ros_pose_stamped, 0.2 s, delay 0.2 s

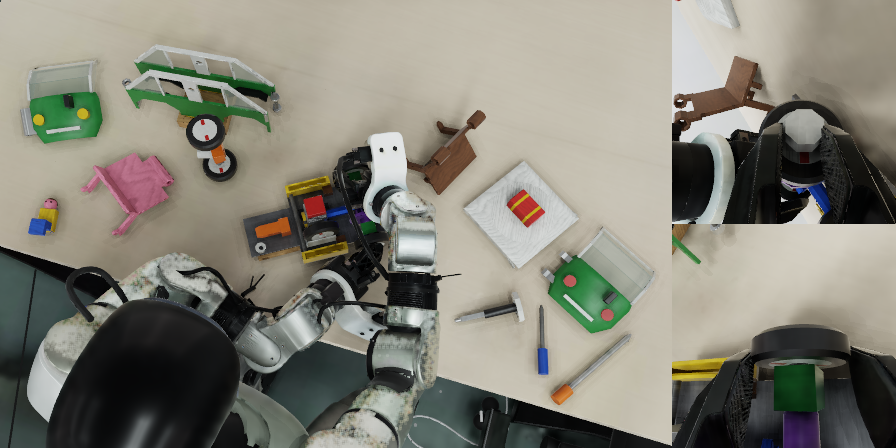R 399 -20 34, 46 62 -63, 57 -76 -33, 52. L 295 -88 36, 82 -29 -50, -33 48 -82, 20. Camera 55 -128 928, 28 11 -95, 36 -93 0
right_pose: {position: {x: 0.3987, y: -0.0196, z: 0.0341}, orientation: {x: -0.876, y: -0.221, z: -0.331, w: 0.271}}
right_gripper: {position: 0.0516}
left_pose: {position: {x: 0.2949, y: -0.0881, z: 0.0357}, orientation: {x: -0.370, y: 0.782, z: -0.355, w: 0.355}}
left_gripper: {position: 0.0199}

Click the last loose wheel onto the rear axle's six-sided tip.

right_pose: {position: {x: 0.3969, y: -0.0173, z: 0.0338}, orientation: {x: -0.876, y: -0.222, z: -0.327, w: 0.276}}
right_gripper: {position: 0.0105}
left_pose: {position: {x: 0.2975, y: -0.0861, z: 0.0357}, orientation: {x: -0.375, y: 0.779, z: -0.352, w: 0.359}}
left_gripper: {position: 0.0000}
